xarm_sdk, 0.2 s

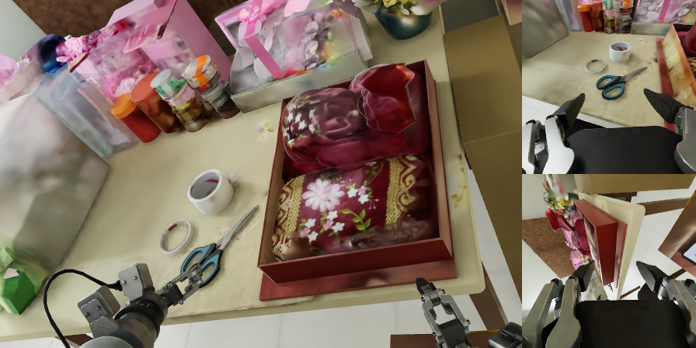R 398 -93 70, 82 40 -41, -45 1 -89, 76. L 493 346 98, 78 26 -57, 31 -95 0, 97. Camera 91 -242 705, 63 46 -63, 12 -86 -50
right.set_servo_cartesian([398.0, -92.6, 70.4, -114.6, 10.5, -69.1])
right.set_gripper_position(643)
left.set_servo_cartesian([492.5, 345.6, 97.5, 179.7, -55.1, 18.6])
left.set_gripper_position(823)

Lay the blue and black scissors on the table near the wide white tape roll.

right.set_servo_cartesian([387.7, -102.5, 85.3, -114.9, 10.4, -69.2])
right.set_gripper_position(850)
left.set_servo_cartesian([492.6, 345.5, 97.5, 179.6, -55.2, 18.7])
left.set_gripper_position(819)
